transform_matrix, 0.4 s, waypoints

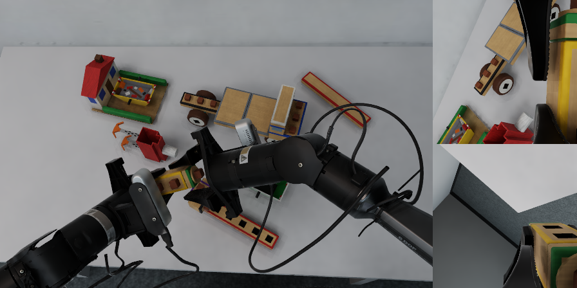R 210 82 253, 7 79 -61, -74 -36 -56, 50. L 209 122 235, 66 -48 -58, -75 -34 -57, 31. Camera 1 -6 849, 41 6 -91, 1 -100 -6
right matrix: 0.667 -0.741 0.073 0.210 -0.490 -0.363 0.793 0.082 -0.561 -0.564 -0.605 0.253; gripper: 0.050
left matrix: -0.080 -0.748 0.659 0.209 -0.809 -0.338 -0.481 0.122 0.583 -0.571 -0.578 0.235; gripper: 0.031

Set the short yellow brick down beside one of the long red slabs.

right matrix: 0.668 -0.741 0.072 0.211 -0.480 -0.355 0.802 0.089 -0.569 -0.570 -0.593 0.251; gripper: 0.008
left matrix: -0.079 -0.746 0.662 0.209 -0.808 -0.341 -0.480 0.122 0.584 -0.573 -0.576 0.236; gripper: 0.000
